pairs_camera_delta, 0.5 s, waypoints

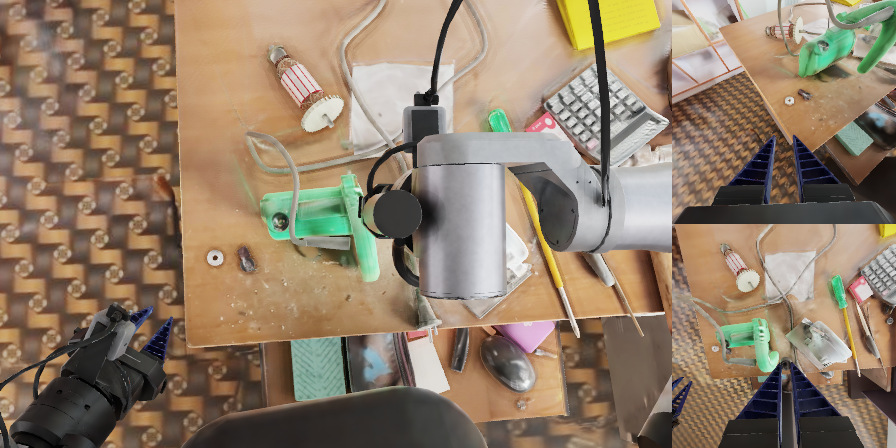R 85 -12 828, -5 -8 100, 100 1 5, 14. L -230 121 936, 36 -56 75, 88 46 -8, 28. Camera 1012, 0 -17 -99

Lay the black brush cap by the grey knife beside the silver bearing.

R: position x=-73 y=+1 z=+0 rotation rx=+0.8 ry=-2.1 rz=-13.9 grip=-14 | L: position x=-68 y=+36 z=-21 rotation rx=-0.5 ry=+0.4 rz=+2.8 grip=+1
